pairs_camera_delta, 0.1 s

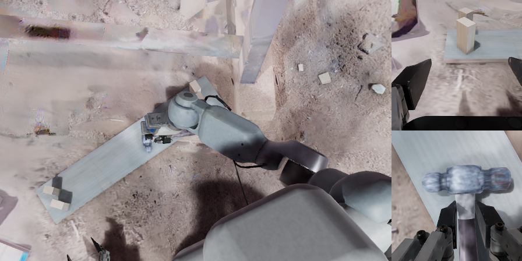R -137 24 1447, -36 27 89, -18 -96 21, 22. L -344 348 1277, -55 -65 53, 81 -58 13, 83. Camera 1455, 0 -22 -97

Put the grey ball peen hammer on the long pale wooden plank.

R: position x=-3 y=+3 z=+1 rotation rx=-0.1 ry=-0.3 rz=+0.0 grip=+23 | L: position x=+0 y=+0 z=+0 rotation rx=+0.0 ry=+0.0 rz=-0.1 grip=-1
